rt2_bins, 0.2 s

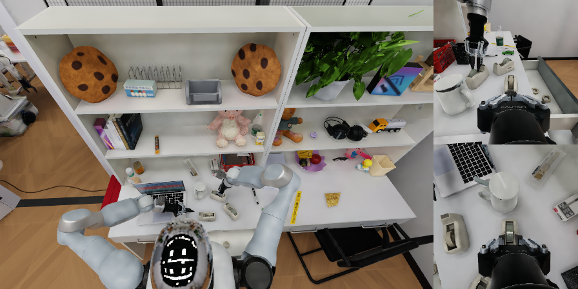R 526 -117 62, 13 31 -94, 92 -39 0, 25. L 392 40 88, 0 -88 -47, -100 0 0, 0. Camera -108 -64 1288, 65 -4 -75, -4 -100 2

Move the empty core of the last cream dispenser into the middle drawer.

0 126 125 137 128 128 128 188 128 128 128 128 128 128 255
